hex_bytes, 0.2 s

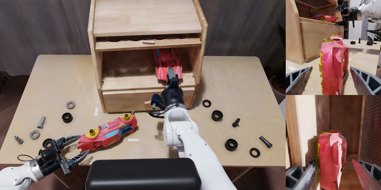R 109 648 558, -8 7 99, 0 -100 7, 58. L -223 796 333, 83 5 55, 55 1 -83, 62. Camera 853, 1 81 58, 100 -1 0

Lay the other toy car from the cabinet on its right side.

7FC8007FE8087E47EBCBB800800800800800800469
